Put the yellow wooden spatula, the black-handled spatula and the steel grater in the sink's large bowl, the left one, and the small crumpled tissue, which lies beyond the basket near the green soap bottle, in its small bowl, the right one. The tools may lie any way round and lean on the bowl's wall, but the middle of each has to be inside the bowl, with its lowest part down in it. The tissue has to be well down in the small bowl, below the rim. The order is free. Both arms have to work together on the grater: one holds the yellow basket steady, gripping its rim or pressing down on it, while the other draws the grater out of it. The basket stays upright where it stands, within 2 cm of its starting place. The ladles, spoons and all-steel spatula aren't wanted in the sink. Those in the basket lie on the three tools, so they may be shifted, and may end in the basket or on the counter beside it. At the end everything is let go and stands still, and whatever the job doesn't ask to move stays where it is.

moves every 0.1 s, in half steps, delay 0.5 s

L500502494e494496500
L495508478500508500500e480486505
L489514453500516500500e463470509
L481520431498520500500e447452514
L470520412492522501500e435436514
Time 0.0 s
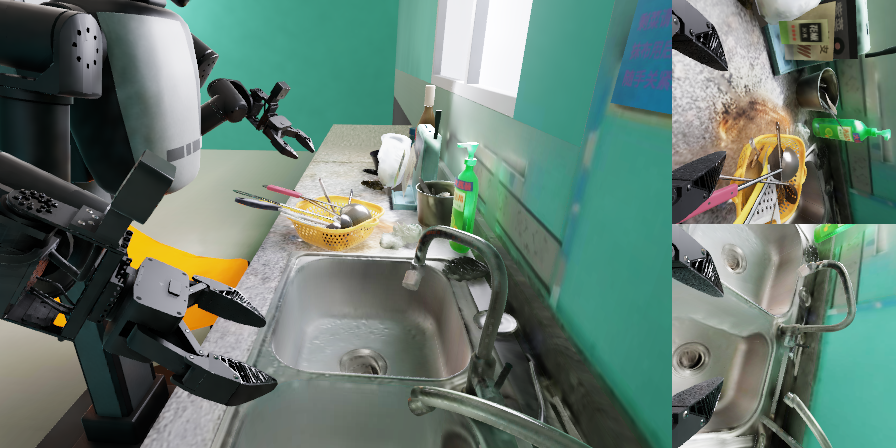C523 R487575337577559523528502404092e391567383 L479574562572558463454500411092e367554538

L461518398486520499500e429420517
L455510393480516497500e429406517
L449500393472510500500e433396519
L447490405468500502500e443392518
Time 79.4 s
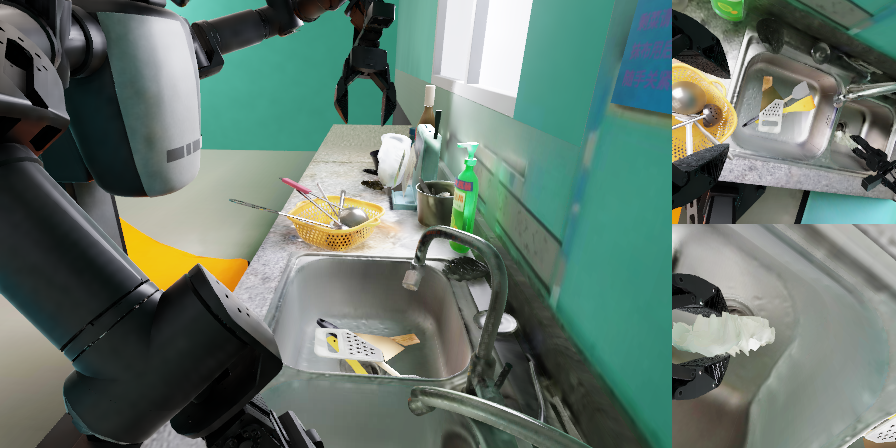C523 R498634332533592520580462547040e426510333 L516536475498590457402489483077e466472557

R504500502
hold
hold
hold
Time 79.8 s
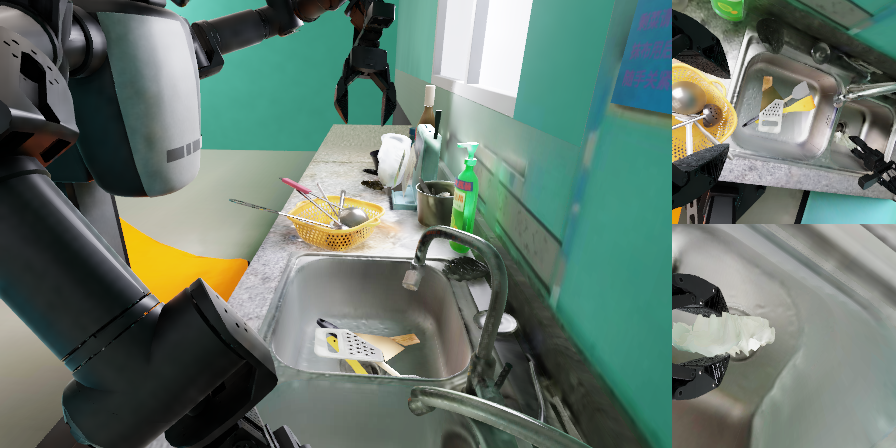C523 R497637331532593519580463547040e426511334 L516536475498590457402489483077e466472557

hold
hold
hold
R500500498500500500540
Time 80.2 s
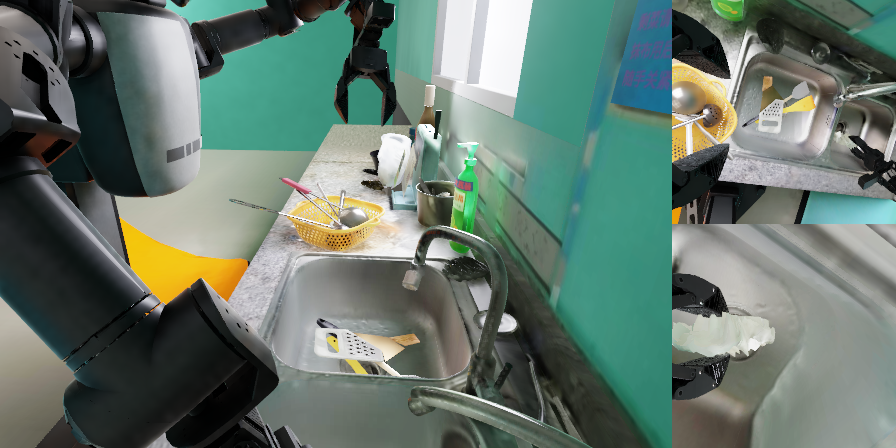C523 R498637331533593519580462547040e427511334 L516536475498590457402489483077e466472557

R500500498500500500540
R500500500500500500540
R500500502500500500526
R500500502500500500512
R498500500500500500505
R500498498
R500498498
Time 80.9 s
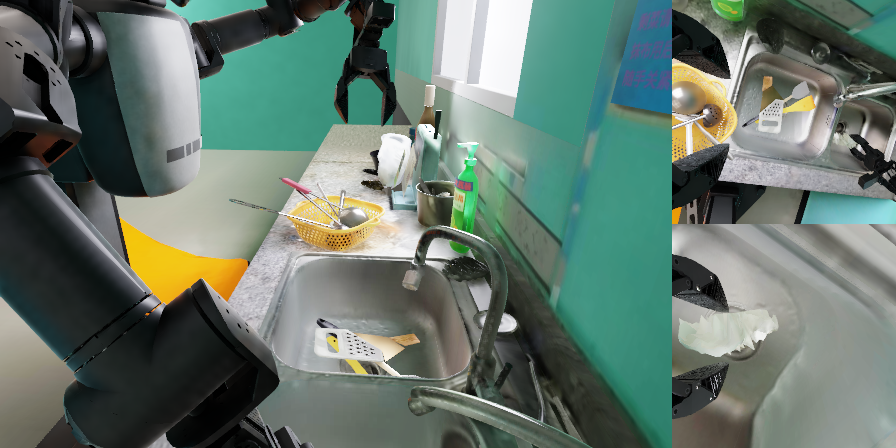C523 R498637331533593519580462547068e427511334 L516536475498590457402489483077e466472557

hold
hold
hold
hold
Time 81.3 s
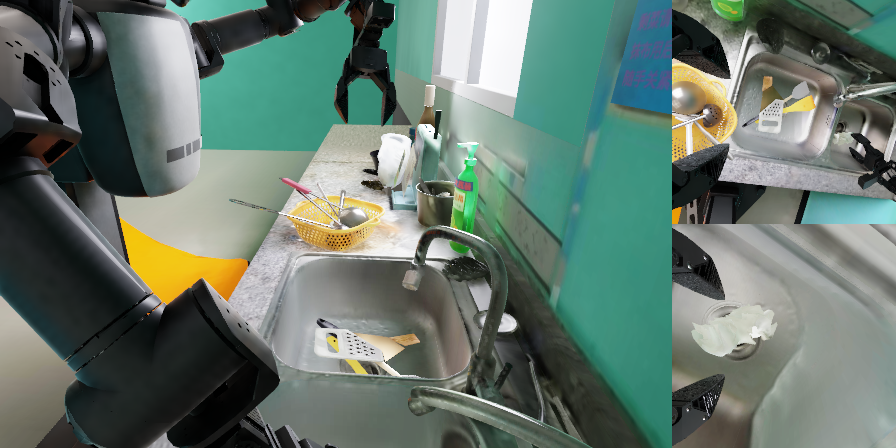C523 R498637331533593519580462547087e427511334 L516536475498590457402489483077e466472557

hold
hold
R492480497
R485458491
